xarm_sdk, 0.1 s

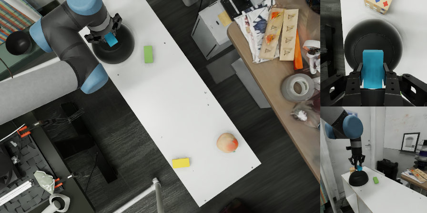R 594 203 134, 1 0 -100, 100 9 1, 29. Camera 607 -137 1026, 2 4 -100, 86 -50 0
arm.set_servo_cartesian([594.5, 202.6, 133.7, 179.7, -0.1, 95.0])
arm.set_gripper_position(294)

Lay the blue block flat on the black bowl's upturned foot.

arm.set_servo_cartesian([593.6, 217.3, 136.7, 179.7, -0.1, 96.4])
arm.set_gripper_position(0)
